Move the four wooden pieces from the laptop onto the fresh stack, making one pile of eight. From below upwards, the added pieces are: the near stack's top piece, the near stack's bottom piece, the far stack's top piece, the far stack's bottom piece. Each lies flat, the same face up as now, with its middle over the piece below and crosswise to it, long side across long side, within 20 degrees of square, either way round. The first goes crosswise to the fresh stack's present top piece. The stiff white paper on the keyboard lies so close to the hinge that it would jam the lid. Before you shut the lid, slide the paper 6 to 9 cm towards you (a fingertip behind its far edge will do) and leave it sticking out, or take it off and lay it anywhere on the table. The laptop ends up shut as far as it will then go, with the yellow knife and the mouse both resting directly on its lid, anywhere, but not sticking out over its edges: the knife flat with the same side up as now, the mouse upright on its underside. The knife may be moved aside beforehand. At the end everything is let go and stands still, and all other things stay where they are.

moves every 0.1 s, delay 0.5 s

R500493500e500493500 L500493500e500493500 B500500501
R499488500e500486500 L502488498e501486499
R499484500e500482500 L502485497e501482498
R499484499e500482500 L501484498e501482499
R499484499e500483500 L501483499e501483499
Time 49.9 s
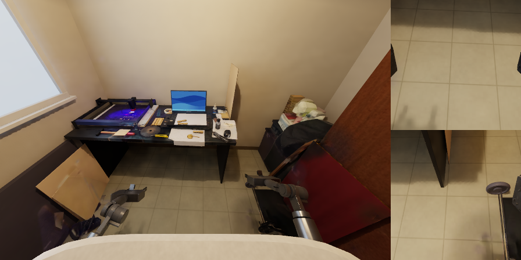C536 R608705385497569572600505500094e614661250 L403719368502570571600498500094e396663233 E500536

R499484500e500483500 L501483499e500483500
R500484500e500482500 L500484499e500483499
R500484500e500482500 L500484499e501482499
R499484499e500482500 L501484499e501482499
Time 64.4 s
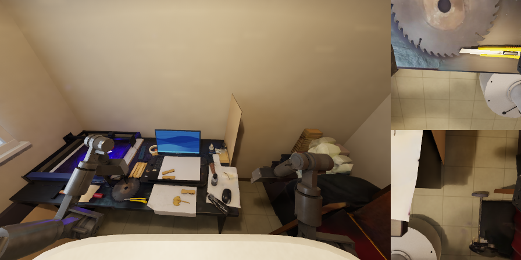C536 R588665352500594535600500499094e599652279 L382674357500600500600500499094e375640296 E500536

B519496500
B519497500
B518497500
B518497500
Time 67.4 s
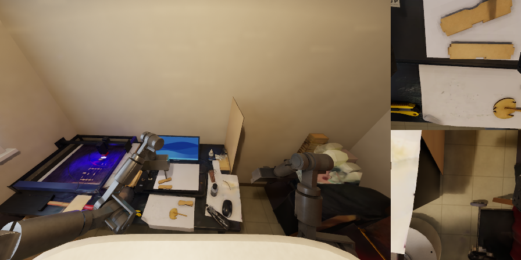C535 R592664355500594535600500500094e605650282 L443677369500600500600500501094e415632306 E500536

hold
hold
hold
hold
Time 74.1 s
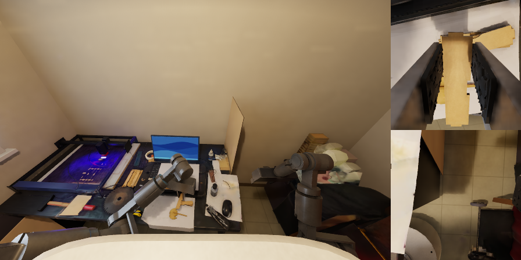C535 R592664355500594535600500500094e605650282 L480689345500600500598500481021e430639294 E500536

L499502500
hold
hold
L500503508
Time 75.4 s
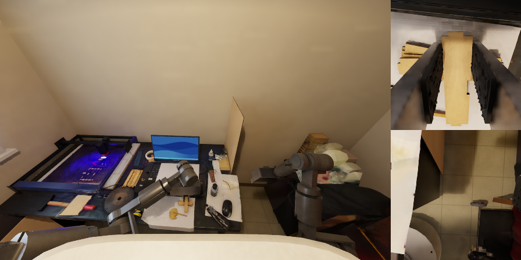C535 R592664355500594535600500500094e605650282 L486701346501600500600499505021e429638296 E500536

L498501502
L499501503
L499500502e492497507
L499501502e491497507
L498501503
L499501501
L500502500
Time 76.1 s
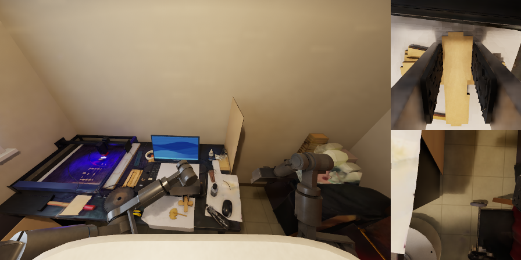C535 R592664355500594535600500500094e605650282 L485701347500600500600500505021e428637297 E500536

hold
hold
hold
hold
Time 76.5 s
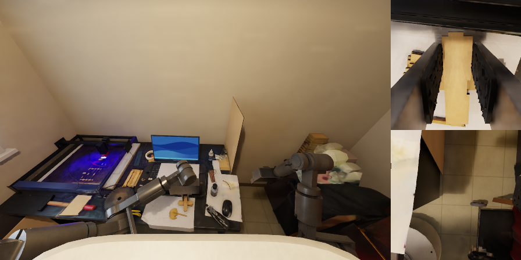C535 R592664355500594535600500500094e605650282 L484702348500600500600500505021e426637299 E500536

L500500500500500500518
L500499500500500500518
L500499500500500500505
hold
hold
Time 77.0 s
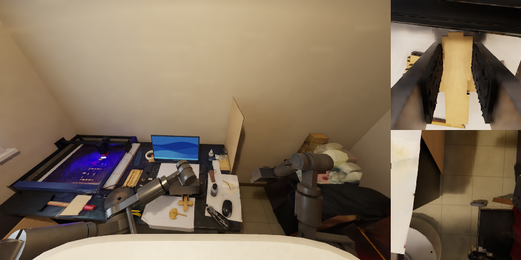C535 R592664355500594535600500500094e605650282 L484702348500600500600500505021e426637299 E500536

hold
L500490500500500500516
L500481500500500500516
L495470503500500500537
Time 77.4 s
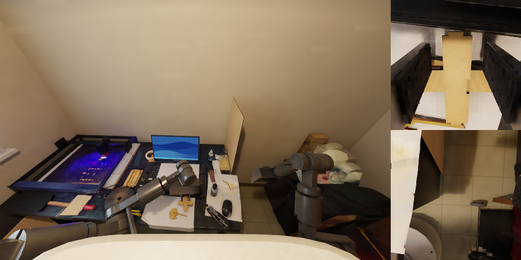C535 R592664355500594535600500500094e605650282 L484702348500600500600500505038e426636299 E500536

L491461505500501500533
L473472514500502500520
L456485521500502500507e462494516
L451494523e458494514
L452499524500502500500
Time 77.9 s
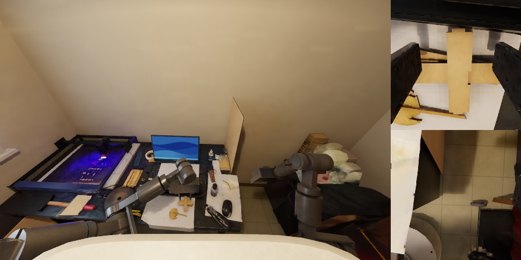C535 R592664355500594535600500500094e605650282 L484697348500600500600500505064e425636301 E500536

L458501521
L463501518
L473507513
L481513509
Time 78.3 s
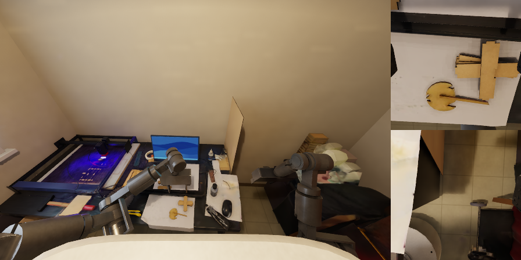C535 R592664355500594535600500500094e605650282 L471687354500600500600500502094e416633306 E500536

L490514504
L497513501
L500509500
L500506500
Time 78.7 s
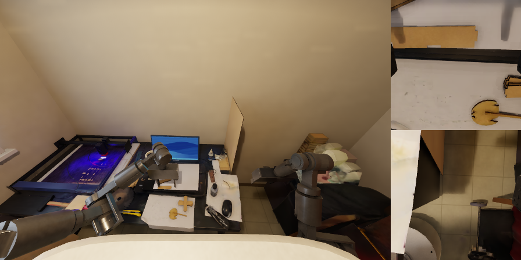C535 R592664355500594535600500500094e605650282 L454688363500600500600500501094e404631309 E500536

L500505500
L500505500
L500502500
hold
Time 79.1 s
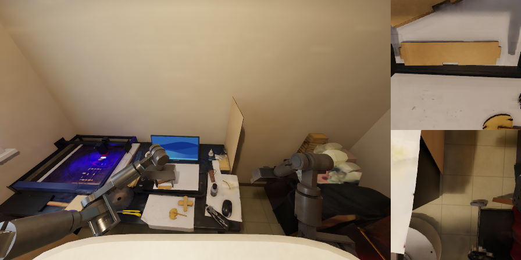C535 R592664355500594535600500500094e605650282 L451693364501600500600499501094e400632308 E500536

hold
hold
L499500500
L497500499
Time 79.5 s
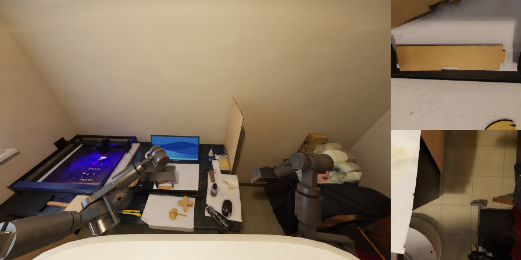C535 R592664355500594535600500500094e605650282 L451695364501600500600499501094e400632307 E500536

L497500499
hold
L498499499
L497500499
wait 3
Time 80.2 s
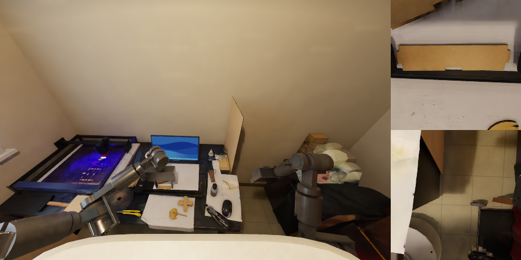C535 R592664355500594535600500500094e605650282 L450695364501600500600499501094e400633307 E500536

hold
hold
L500500499
L500502499
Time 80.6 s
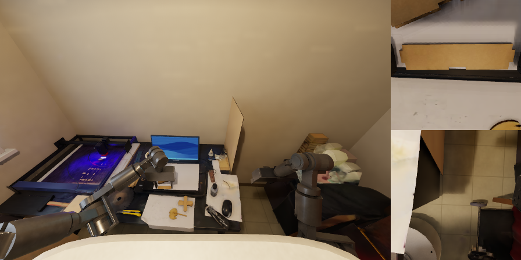C535 R592664355500594535600500500094e605650282 L449695364501600500600499501094e399633307 E500536

L500502500
L500502499
L500502500
L500503500
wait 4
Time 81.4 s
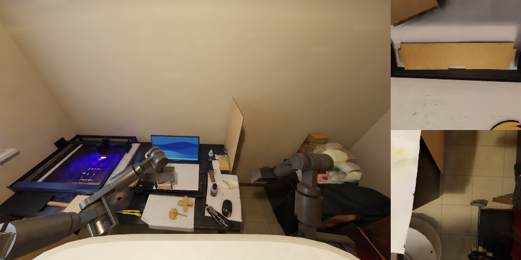C535 R592664355500594535600500500094e605650282 L449696364501600500600499501094e399633307 E500536

L500499500500500500490
L500499500500500500490
hold
hold
hold
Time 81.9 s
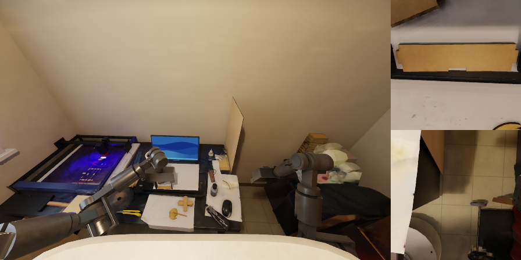C535 R592664355500594535600500500094e605650282 L449697364501600500600499501094e399633306 E500536

L500491500500500500506
L500482500
L513479493
L526479486501499500500
L539488479
L546497474500499500500
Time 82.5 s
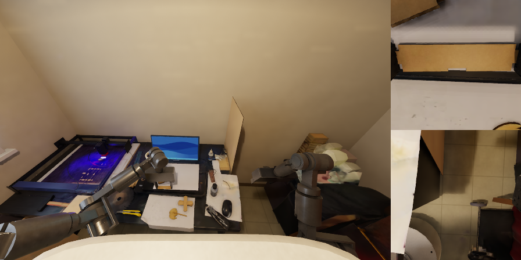C535 R592664355500594535600500500094e605650282 L449696364501600500600499501089e399633306 E500536

L546499473
L545499475500499500500
L540502478
L535504480500499499500
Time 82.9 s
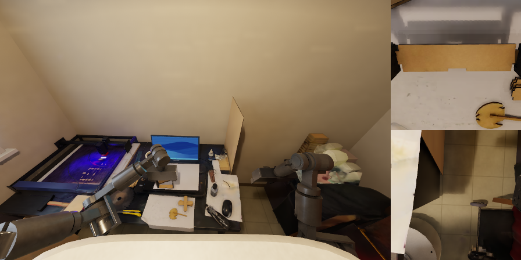C535 R592664355500594535600500500094e605650282 L455689360500600501600500502089e404633307 E500536

L524511486
L514518492
L506517496
L501514499
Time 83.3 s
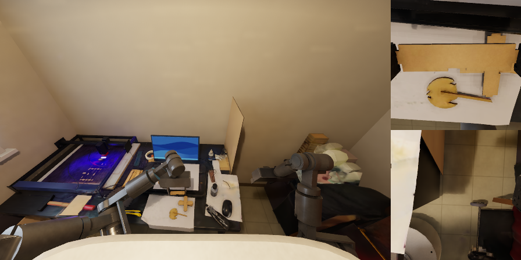C535 R592664355500594535600500500094e605650282 L475688349500600501600500504089e417635304 E500536

L500508500
hold
hold
hold
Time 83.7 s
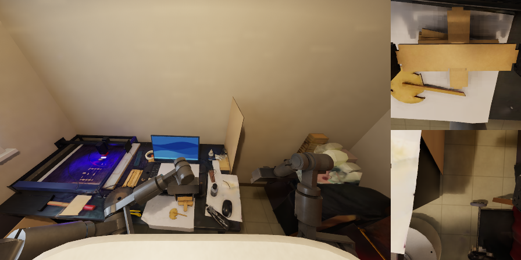C535 R592664355500594535600500500094e605650282 L484694344501600501600499504089e424636300 E500536

L500504497
L499510494
L499511495
L500509497
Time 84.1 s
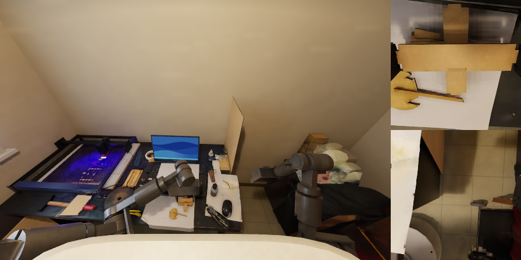C535 R592664355500594535600500500094e605650282 L485696344501600500600499505089e424637299 E500536

L500506498
L500504499
hold
hold
hold
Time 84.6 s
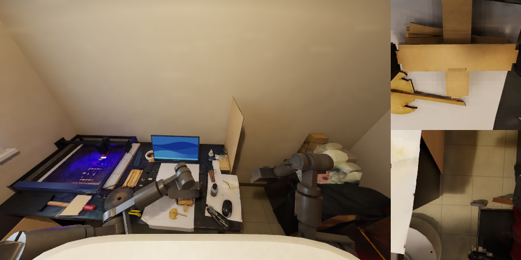C535 R592664355500594535600500500094e605650282 L485700342501600501600499504089e423639297 E500536

hold
L500500500500499500514
L500500500500499500506
hold
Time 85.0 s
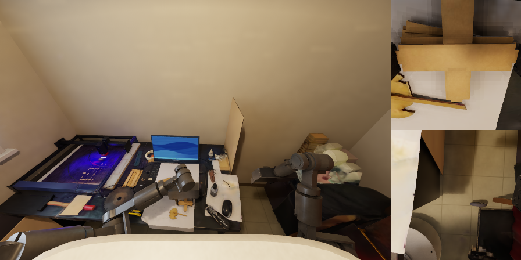C535 R592664355500594535600500500094e605650282 L485702342501600500600499504089e423639297 E500536

hold
hold
hold
L500489500
L500478500
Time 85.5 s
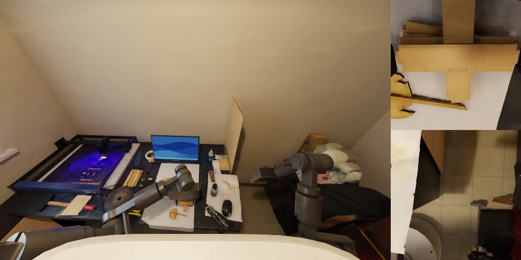C535 R592664355500594535600500500094e605650282 L485702342501600500600499505094e423639297 E500536

L494467507500508500500
L488459514500515500500
L480472525500525500489
L471490533500534501489
L469497534500534501483
L471498532500534500485e477484517
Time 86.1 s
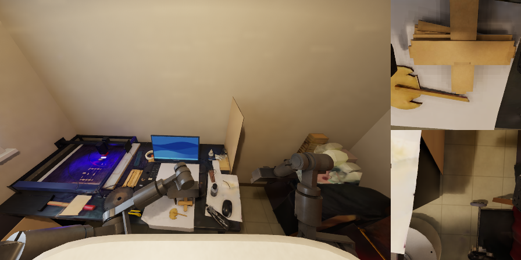C535 R592664355500594535600500500094e605650282 L483696342501600501600499502094e422638299 E500536

L471498532500535500481e480486513
L472499531500534500484
L471499533501531500480
L470499534501529500483
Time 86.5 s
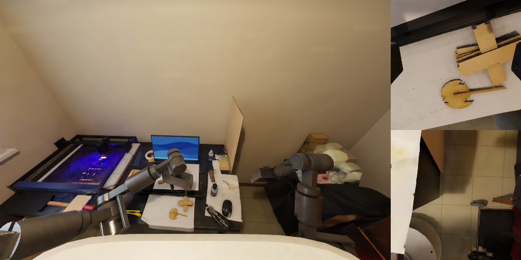C535 R592664355500594535600500500094e605650282 L474687353501600500592500460080e414629310 E500536

L475503528500519500494e494491505
L479508523500509500500e501499500
L489513511500503500500
L498514503
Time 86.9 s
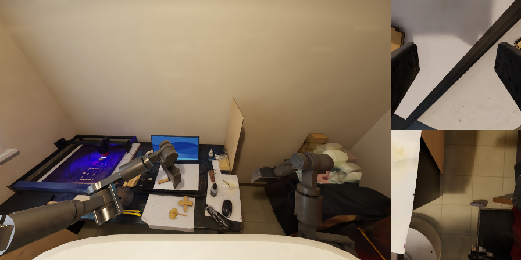C535 R592664355500594535600500500094e605650282 L462686366501600500558500418053e404622316 E500536

L500510501
L500507500
L500505500e506505496
L500504500e506506496
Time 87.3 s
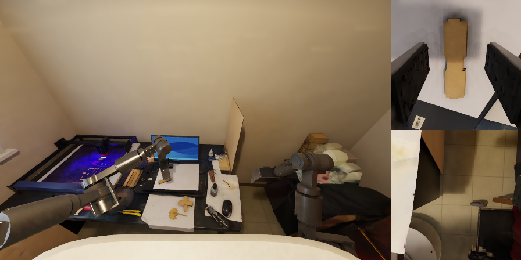C535 R592664355500594535600500500094e605650282 L451689377500600500536500407042e400618319 E500536

L500503499
hold
hold
hold
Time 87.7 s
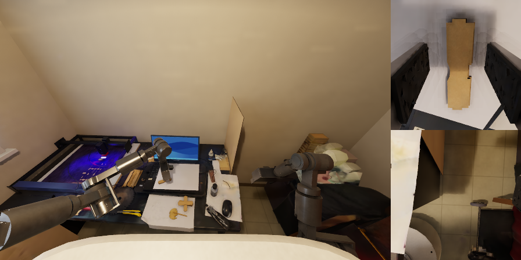C535 R592664355500594535600500500094e605650282 L451693378501600501536500407042e400619319 E500536

hold
L501500500
L502501500
L503501501
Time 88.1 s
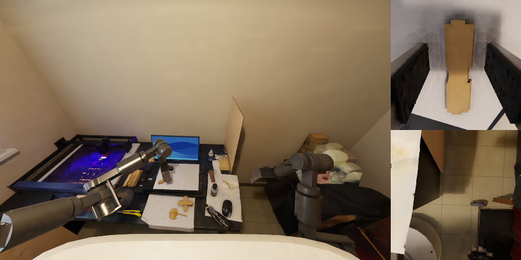C535 R592664355500594535600500500094e605650282 L451694378501600501536500407042e402620318 E500536

L503501501
L503501500
L503501500
L501501500
L500502500
L500503500
hold
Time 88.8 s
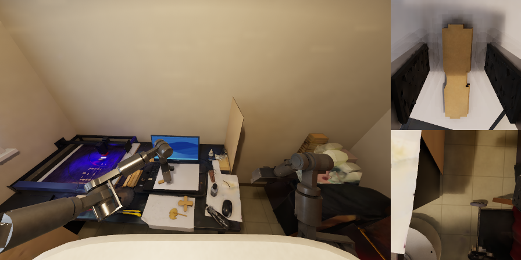C535 R592664355500594535600500500094e605650282 L452695378501600500536500407042e402620318 E500536

hold
hold
hold
hold
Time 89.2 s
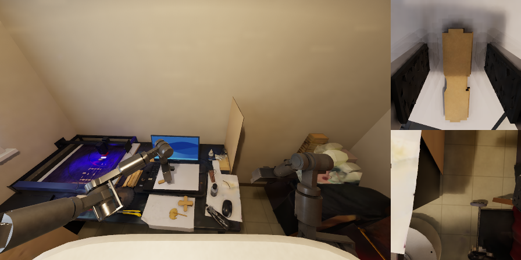C535 R592664355500594535600500500094e605650282 L452696378501600500536500407042e403620318 E500536

L500501501
hold
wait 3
L500500500500500500475
L500500500500500500475
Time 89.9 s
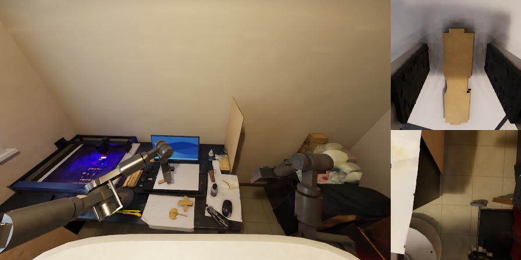C535 R592664355500594535600500500094e605650282 L452696378501600500536500407042e403621317 E500536

L500500500500500500492
hold
hold
hold
L500499500500500500507
